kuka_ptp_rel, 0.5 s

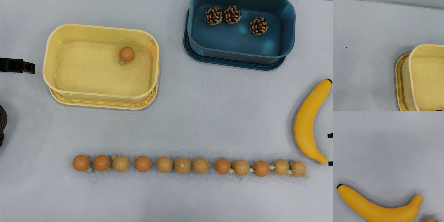R joints 19 79 85 112 57 -103 -57, 270 -330 154, 12 0 -99, -99 3 -12, 45. L joints -33 -81 98 73 111 76 -189, 429 266 152, 28 -28 -92, -11 -96 26, 35. Camera 154 15 857, 26 -4 -96, -1 -100 4

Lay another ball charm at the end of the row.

END
